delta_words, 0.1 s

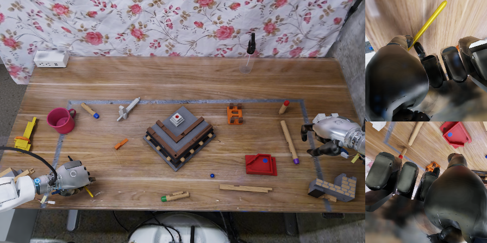R 378 770 349, -26 97 -2, 9 0 -100, 29, tips 1 -152 239, 2 -189 239, 9 -150 145, 31 -152 139, 49 -153 126. L -357 1001 289, -7 99 8, 69 -1 73, 4, tips -28 164 220, -28 179 219, -17 159 128, 3 163 122, 21 171 111. Camera 1041, 0 87 49, 100 0 0

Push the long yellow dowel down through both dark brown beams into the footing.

R right 0 tipaway 0 open 1t500500500i500501500m500500500 L left 2 up 3 near 2 tipaway 0 close 4t500499501i500500500
